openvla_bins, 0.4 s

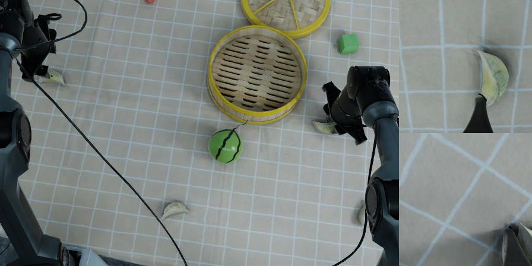R 304 -18 1062, 0 34 94, 42 85 -31, 22. L -338 -157 1049, 0 27 96, 15 -95 26, 54. Camera 1017, 0 -31 -95

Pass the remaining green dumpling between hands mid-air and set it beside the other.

127 128 128 128 128 128 0 128 128 128 128 128 128 139
